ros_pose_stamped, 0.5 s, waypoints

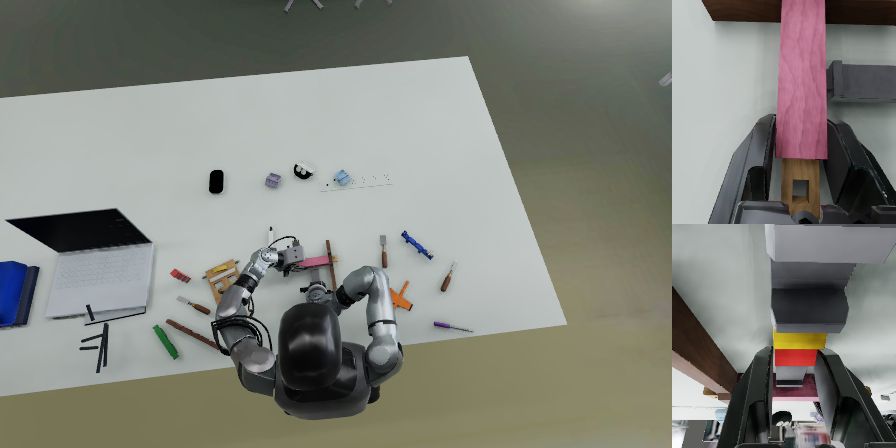R 249 15 12, 49 3 -87, -8 100 -1, 24. L 322 53 11, 4 -68 -73, -100 -7 1, 28. Camera 24 -35 1083, 38 -3 -93, -7 -100 0
right_pose: {position: {x: 0.2486, y: 0.0146, z: 0.0119}, orientation: {x: -0.040, y: 0.966, z: 0.006, w: 0.256}}
right_gripper: {position: 0.0238}
left_pose: {position: {x: 0.3224, y: 0.0530, z: 0.0107}, orientation: {x: 0.682, y: -0.633, z: 0.267, w: 0.252}}
left_gripper: {position: 0.0279}

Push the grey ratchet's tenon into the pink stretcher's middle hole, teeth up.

right_pose: {position: {x: 0.2570, y: 0.0140, z: 0.0114}, orientation: {x: -0.039, y: 0.964, z: 0.005, w: 0.262}}
right_gripper: {position: 0.0005}
left_pose: {position: {x: 0.3185, y: 0.0516, z: 0.0080}, orientation: {x: 0.682, y: -0.634, z: 0.259, w: 0.257}}
left_gripper: {position: 0.0000}
